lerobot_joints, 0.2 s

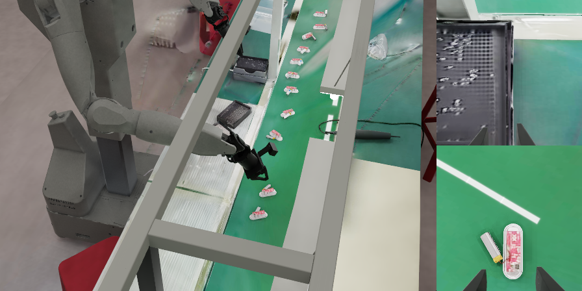R joints -31 -33 30 60 -17 -40 30, 751 -335 99, 51 27 -82, 48 -88 0, 33. L joints 32 71 -68 -111 95 19 -40, 515 334 145, 57 -1 -82, -2 -100 0, 19. Torso joints -187. Base. Head 0 58. Camera 923 -1666 1517, -18 70 -69, 97 25 0
{"right_j1.pos": -31.3, "right_j2.pos": -33.4, "right_j3.pos": 30.0, "right_j4.pos": 60.4, "right_j5.pos": -17.1, "right_j6.pos": -40.0, "right_j7.pos": 30.5, "right_grip.pos": 37, "left_j1.pos": 32.1, "left_j2.pos": 71.1, "left_j3.pos": -68.1, "left_j4.pos": -110.9, "left_j5.pos": 95.3, "left_j6.pos": 18.6, "left_j7.pos": -39.6, "left_grip.pos": 21, "t1.pos": -187.5, "forward.pos": 0.0, "left.pos": 0.0, "turn_left.pos": 0.0, "pan.pos": 0.0, "tilt.pos": 57.9}

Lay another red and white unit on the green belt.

{"right_j1.pos": -29.7, "right_j2.pos": -35.2, "right_j3.pos": 29.2, "right_j4.pos": 63.1, "right_j5.pos": -17.7, "right_j6.pos": -41.2, "right_j7.pos": 30.4, "right_grip.pos": 37, "left_j1.pos": 32.1, "left_j2.pos": 71.1, "left_j3.pos": -68.1, "left_j4.pos": -110.9, "left_j5.pos": 95.3, "left_j6.pos": 18.6, "left_j7.pos": -39.6, "left_grip.pos": 22, "t1.pos": -187.5, "forward.pos": 0.0, "left.pos": 0.0, "turn_left.pos": 0.0, "pan.pos": 0.0, "tilt.pos": 57.9}
